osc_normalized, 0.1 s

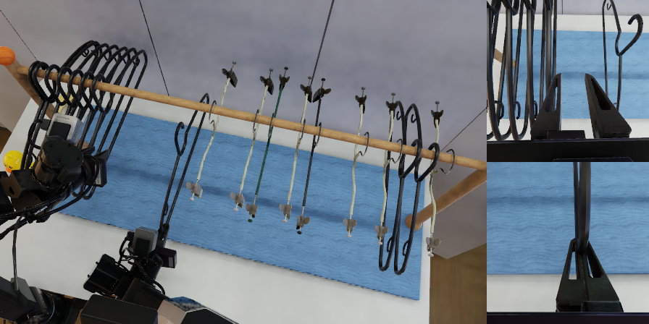R 241 69 87, 92 0 -39, 0 -100 0, 4. L 306 187 309, 77 1 -64, 3 -100 2, 27. Camera 51 -167 982, 41 10 -91, 24 -97 0

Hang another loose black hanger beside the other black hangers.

[0.000, 0.000, 0.000, 0.000, 0.000, 0.000, 1.00, -0.008, -0.114, -0.101, 0.010, 0.005, -0.011, 0.41]
